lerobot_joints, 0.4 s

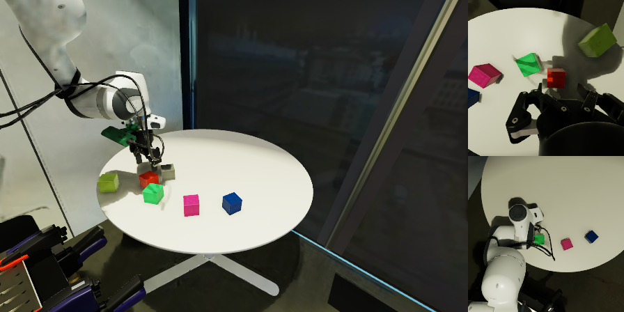R joints 17 29 5 -123 -9 153 24, 524 214 87, 0 0 -100, -11 99 0, 89. Camera 212 -416 509, 72 51 -47, 61 -78 9
{"j1.pos": 17.4, "j2.pos": 29.4, "j3.pos": 4.9, "j4.pos": -123.4, "j5.pos": -8.6, "j6.pos": 152.5, "j7.pos": 24.4, "grip.pos": 100}

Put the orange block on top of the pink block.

{"j1.pos": 17.4, "j2.pos": 35.1, "j3.pos": 4.3, "j4.pos": -121.1, "j5.pos": -8.6, "j6.pos": 155.8, "j7.pos": 24.3, "grip.pos": 100}
